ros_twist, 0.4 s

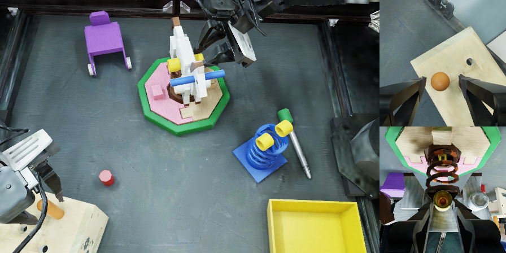R 171 -55 146, -17 70 -70, -96 -27 -3, 28. L -158 193 177, -36 -36 -86, -70 71 0, 39. Camera -261 -11 699, 44 -4 -90, 1 -100 5

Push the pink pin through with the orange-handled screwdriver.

right_twist: {linear: {x: 0.000, y: 0.000, z: 0.000}, angular: {x: 0.00, y: 0.00, z: 0.00}}
right_gripper: {position: 0.000}
left_twist: {linear: {x: 0.001, y: 0.000, z: 0.000}, angular: {x: -0.01, y: 0.00, z: 0.00}}
left_gripper: {position: 0.000}
